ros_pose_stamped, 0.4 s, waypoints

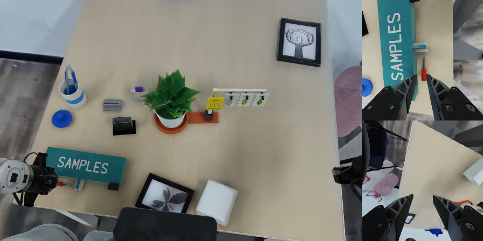R 310 -400 217, 32 12 -94, -34 94 1, 43. L 221 392 44, 20 -13 -97, -98 5 -20, 20. Camera 20 -25 988, 43 6 -90, 13 -99 0
right_pose: {position: {x: 0.3101, y: -0.3996, z: 0.2167}, orientation: {x: -0.169, y: 0.970, z: 0.033, w: 0.170}}
right_gripper: {position: 0.0431}
left_pose: {position: {x: 0.2206, y: 0.3922, z: 0.0444}, orientation: {x: -0.678, y: 0.725, z: -0.117, w: 0.025}}
left_gripper: {position: 0.0203}

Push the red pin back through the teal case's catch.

right_pose: {position: {x: 0.3102, y: -0.3994, z: 0.2168}, orientation: {x: -0.169, y: 0.970, z: 0.032, w: 0.170}}
right_gripper: {position: 0.0423}
left_pose: {position: {x: 0.2217, y: 0.3936, z: 0.0320}, orientation: {x: -0.675, y: 0.727, z: -0.118, w: 0.026}}
left_gripper: {position: 0.0207}
